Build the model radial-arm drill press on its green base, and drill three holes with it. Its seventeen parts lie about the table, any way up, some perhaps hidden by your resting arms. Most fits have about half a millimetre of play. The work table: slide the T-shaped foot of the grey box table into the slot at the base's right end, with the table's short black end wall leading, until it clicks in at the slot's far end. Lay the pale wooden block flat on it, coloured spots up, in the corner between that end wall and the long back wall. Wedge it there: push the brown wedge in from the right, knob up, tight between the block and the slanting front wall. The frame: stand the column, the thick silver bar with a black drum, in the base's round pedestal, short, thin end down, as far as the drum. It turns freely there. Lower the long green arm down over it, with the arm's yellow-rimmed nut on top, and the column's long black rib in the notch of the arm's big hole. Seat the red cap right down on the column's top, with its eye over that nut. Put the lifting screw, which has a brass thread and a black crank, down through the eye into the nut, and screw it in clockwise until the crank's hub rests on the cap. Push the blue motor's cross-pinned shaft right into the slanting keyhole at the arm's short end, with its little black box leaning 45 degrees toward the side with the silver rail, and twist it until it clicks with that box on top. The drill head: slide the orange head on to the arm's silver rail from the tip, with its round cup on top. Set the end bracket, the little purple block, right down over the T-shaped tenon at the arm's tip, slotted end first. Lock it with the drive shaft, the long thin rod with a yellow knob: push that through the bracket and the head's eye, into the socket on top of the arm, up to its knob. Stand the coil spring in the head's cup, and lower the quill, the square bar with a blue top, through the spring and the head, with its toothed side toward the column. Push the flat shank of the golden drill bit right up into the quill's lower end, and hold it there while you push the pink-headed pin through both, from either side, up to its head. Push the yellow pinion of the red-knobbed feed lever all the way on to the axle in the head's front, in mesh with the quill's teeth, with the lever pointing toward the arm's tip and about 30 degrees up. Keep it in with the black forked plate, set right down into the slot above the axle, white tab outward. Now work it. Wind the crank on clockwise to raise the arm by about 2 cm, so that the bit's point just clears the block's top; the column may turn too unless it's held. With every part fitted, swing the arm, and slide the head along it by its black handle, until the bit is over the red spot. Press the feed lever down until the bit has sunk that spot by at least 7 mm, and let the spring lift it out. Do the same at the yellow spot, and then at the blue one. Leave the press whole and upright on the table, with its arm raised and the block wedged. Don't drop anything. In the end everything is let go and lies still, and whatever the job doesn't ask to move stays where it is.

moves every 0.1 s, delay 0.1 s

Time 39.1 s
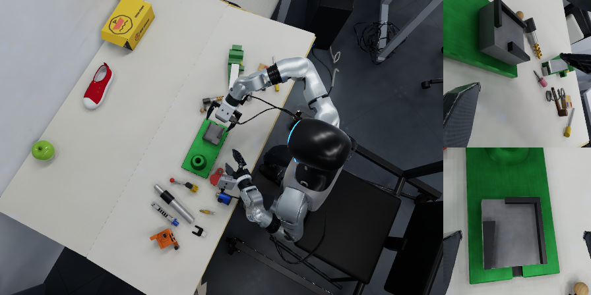C577 R500760337448566446418479553079e565714367 L507764305460531586527414543080e558763241

R508479503488508519500
R509481504487509519500e533511507
R508482505487510518500e530511505
R507481507488511519500
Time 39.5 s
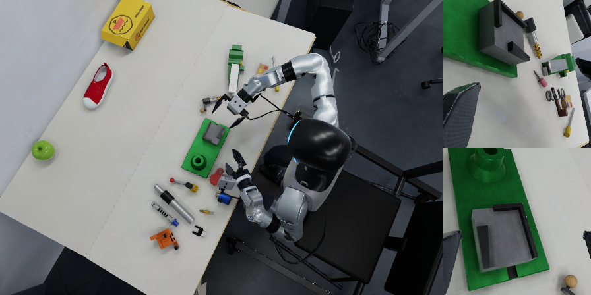C577 R504757340430547446431473567079e576716370 L507764305460531586527414543080e558763241

R506480507489512519500
R508483508488513517500
R509485509488514515500
R509486510488514514500
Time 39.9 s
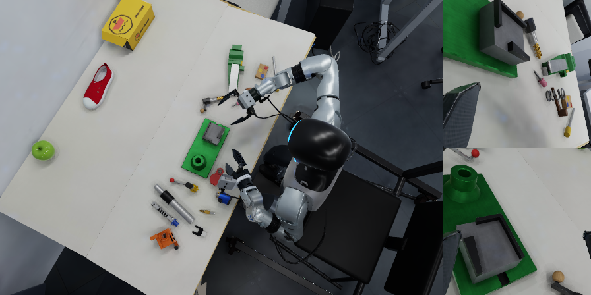C577 R507753344415526455449472581079e584719371 L507764305460531586527414543080e558763241

R510489511488515513500
R510491511487515512500
R511494512487516511500
R511494512487517510500
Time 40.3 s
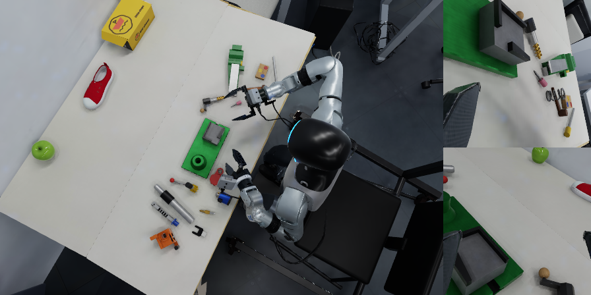C577 R510751349404506473472479594079e589721370 L507764305460531586527414543080e558763241

R512496512487517508500
R512497512487517507500
R512498512487518506500
R512499512487518506500
